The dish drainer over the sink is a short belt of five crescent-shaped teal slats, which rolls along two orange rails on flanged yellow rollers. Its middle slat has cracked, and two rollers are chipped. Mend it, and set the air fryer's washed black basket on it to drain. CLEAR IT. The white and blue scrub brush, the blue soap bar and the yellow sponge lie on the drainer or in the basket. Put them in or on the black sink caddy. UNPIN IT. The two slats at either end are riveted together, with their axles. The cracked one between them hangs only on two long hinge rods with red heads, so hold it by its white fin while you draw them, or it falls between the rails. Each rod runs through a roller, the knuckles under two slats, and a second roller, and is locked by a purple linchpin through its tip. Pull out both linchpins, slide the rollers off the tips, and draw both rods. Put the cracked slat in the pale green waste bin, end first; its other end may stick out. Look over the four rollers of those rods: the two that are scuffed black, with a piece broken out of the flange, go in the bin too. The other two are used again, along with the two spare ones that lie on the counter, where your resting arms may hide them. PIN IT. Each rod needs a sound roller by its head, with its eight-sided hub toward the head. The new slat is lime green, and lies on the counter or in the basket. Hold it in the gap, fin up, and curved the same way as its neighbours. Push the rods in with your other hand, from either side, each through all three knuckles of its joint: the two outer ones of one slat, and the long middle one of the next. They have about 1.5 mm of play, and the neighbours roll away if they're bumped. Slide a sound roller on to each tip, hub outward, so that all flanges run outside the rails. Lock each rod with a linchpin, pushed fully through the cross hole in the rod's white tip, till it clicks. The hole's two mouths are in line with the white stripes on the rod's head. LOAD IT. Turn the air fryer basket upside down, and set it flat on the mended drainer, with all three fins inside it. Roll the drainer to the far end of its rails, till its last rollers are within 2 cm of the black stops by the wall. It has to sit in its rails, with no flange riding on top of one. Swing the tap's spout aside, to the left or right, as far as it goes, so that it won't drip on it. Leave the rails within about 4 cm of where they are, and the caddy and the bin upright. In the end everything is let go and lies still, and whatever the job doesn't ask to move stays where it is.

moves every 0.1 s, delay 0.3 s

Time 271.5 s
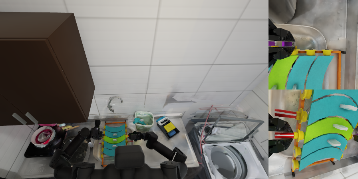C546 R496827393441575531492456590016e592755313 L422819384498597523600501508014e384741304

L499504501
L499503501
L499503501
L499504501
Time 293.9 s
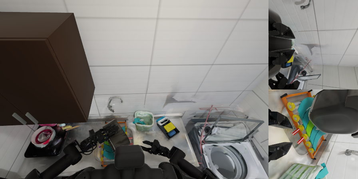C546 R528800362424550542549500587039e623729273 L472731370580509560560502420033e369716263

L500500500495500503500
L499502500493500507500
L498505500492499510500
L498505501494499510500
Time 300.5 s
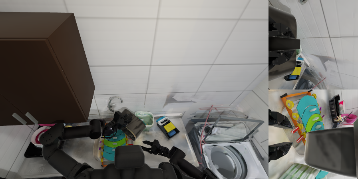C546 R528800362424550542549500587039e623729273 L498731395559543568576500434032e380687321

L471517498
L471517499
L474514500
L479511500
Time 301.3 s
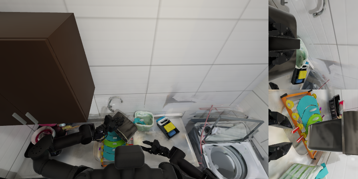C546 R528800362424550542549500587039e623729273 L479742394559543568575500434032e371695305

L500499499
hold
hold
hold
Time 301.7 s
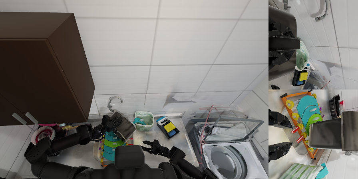C546 R528800362424550542549500587039e623729273 L476742394559543568576500435032e370697302

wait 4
L499502499
L498504498
L498506497500501499490
L498506497
L503504504
L509502511501499499490
L510502512
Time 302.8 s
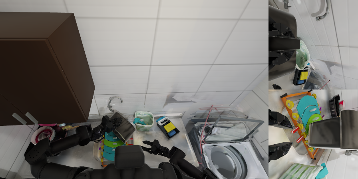C546 R528800362424550542549500587039e623729273 L476744394560543568575500434032e369697301

L508503508
L506504507
L506503507500500500490
L504503504
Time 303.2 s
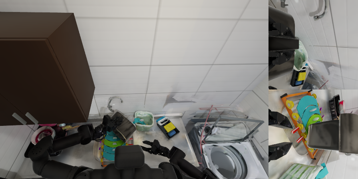C546 R528800362424550542549500587039e623729273 L479743397560541569575500434032e371696305

L501504501
L500504500
L500504500
L500504500
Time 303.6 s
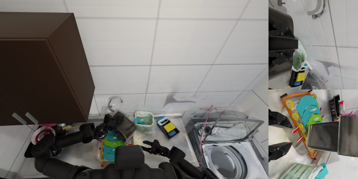C546 R528800362424550542549500587039e623729273 L480743399560540569575500434032e372696308

L500504500
L499504500
L499503499
L499503499
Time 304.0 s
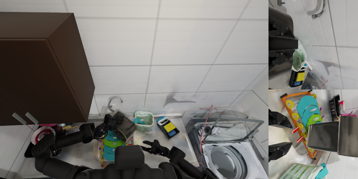C546 R528800362424550542549500587039e623729273 L480743399560540569575500434032e372696308

L499503499
L499503499
L499503499
L500502500
L500502500
L499502500
L499502500
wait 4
L500501500500500500514
L500501500500500500506
L500500500
L501497500
L501497500
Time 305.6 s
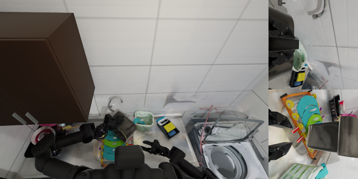C546 R528800362424550542549500587039e623729273 L480745399560541569575500434039e372696308

L501497500
L495499494
L490500487499500500500
L492501490
L497499497
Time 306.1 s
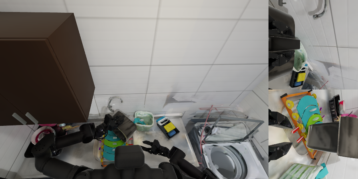C546 R528800362424550542549500587039e623729273 L480744399560540569575500434038e372696307

hold
hold
hold
L500500499500500500463
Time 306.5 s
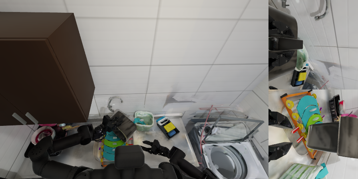C546 R528800362424550542549500587039e623729273 L477744396560541569576500434038e370697304

L500500499500500500463
L500500500500500500470
L500500500500500500469
L500500500500500500469
L492499491504500497490
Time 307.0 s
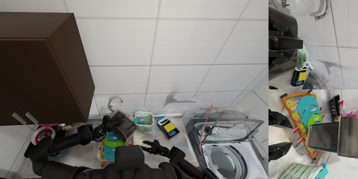C546 R528800362424550542549500587039e623729273 L477744396560541569575500434032e370698302

L483497481508500494490
L474497475509499491490
L470499472510498490490
L464503466512499488490
L459508461513500486490
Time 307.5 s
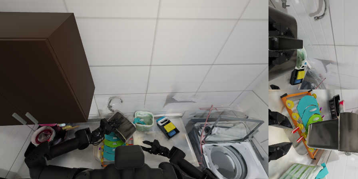C546 R528800362424550542549500587039e623729273 L473743389564530571574501433032e368703290

L453516461510501488490
L453522461507503491490
L450529467503506496490
L448536472500508499490
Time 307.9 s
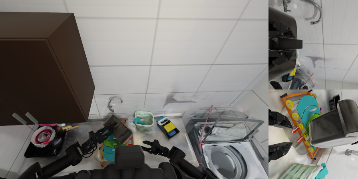C546 R528800362424550542549500587039e623729273 L461744377569508572572501431032e367709269

L446541482499510501490
L448544487498512502490e495507525
L454546493498511503490e493506545
L460547495498510504490
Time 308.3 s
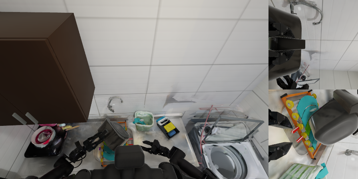C546 R528800362424550542549500587039e623729273 L442753363577498564564500423032e368710262

L474546496498509506490
L484550493497510508490e509513570
L500551487494507507490e510523530
L508543485494503505490
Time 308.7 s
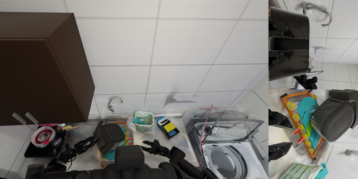C546 R528800362424550542549500587039e623729273 L423769361584500554554500416033e367711280

L511524488497503502490
L508508494
L505500498
L504499499
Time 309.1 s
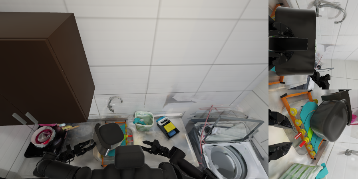C546 R528800362424550542549500587039e623729273 L420785358586510550550500413034e370716297

L504499499
L504498500
L503498500
L502498500
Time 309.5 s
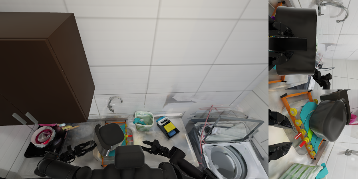C546 R528800362424550542549500587039e623729273 L420787358586510549550500413034e371717298

L502499500
hold
hold
hold
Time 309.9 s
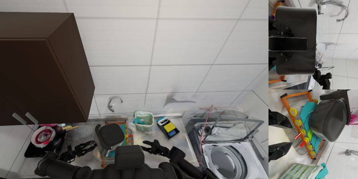C546 R528800362424550542549500587039e623729273 L421787357587510548549500413034e371717299

hold
L503510503499500501490
L506521507497500502490
L513527510496500502490
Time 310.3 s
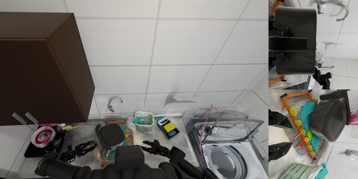C546 R528800362424550542549500587039e623729273 L421787357587510548548500413034e371718300

L518527510496500501490e507516507
L525521511498501499490e507517505
L528514511
L526514510500500498490
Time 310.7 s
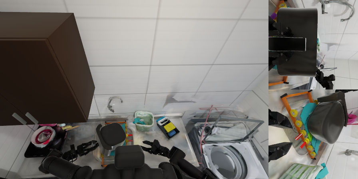C546 R528800362424550542549500587039e623729273 L424793361587513548549499413034e374722303

L523514510500500497490
L515516508e510520501
L507518504e507517495
L499518502499499501490
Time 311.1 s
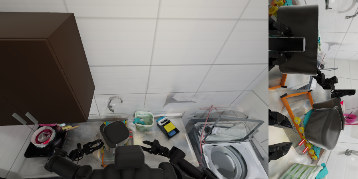C546 R528800362424550542549500587039e623729273 L436799366587510548548498413034e378729306

L497520501498499502490
L498518500498500502490
L499516500498500502490
L500510500e500504494
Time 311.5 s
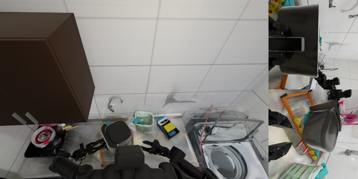C546 R528800362424550542549500587039e623729273 L437804367587510548548498412034e381735306

L500506501e498502494
L497504501
L497504500
L497504500
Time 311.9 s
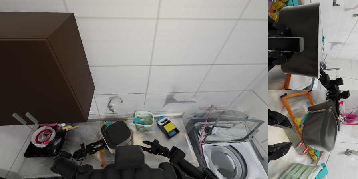C546 R528800362424550542549500587039e623729273 L438808367588511547547498412034e382737306

L497504500
L497504500
L497504500
L497504500
L498503500
L498503500
L499502500
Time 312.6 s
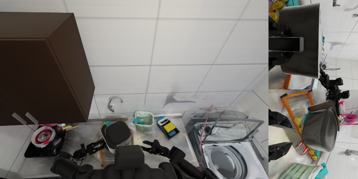C546 R528800362424550542549500587039e623729273 L438808367587511547548498412034e382737305

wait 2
L499501500500500500517
L499501500500500500518
L500500500500500500516
L502497500501500500507
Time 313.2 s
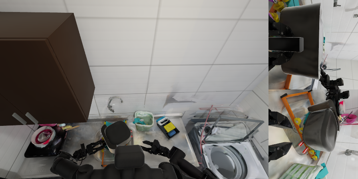C546 R528800362424550542549500587039e623729273 L437809367587512547548497412035e382737305

L501497500
L500497500
hold
hold
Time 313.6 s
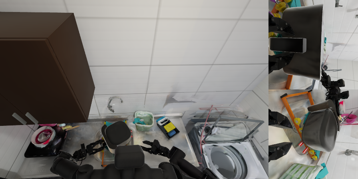C546 R528800362424550542549500587039e623729273 L437809367587513548548497412050e382737305

L491494495
L482488490
L474482487
L473478487
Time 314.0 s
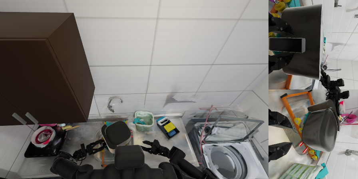C546 R528800362424550542549500587039e623729273 L437809367587512547548497412050e381736304

L469471485
L465465483
L466467485e483470469
L470470488
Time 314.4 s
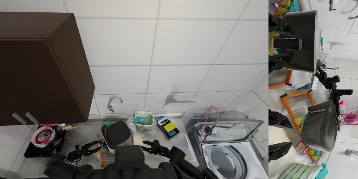C546 R528800362424550542549500587039e623729273 L426799360587512547548497412050e375728298

L483483494
L493495499
hold
hold
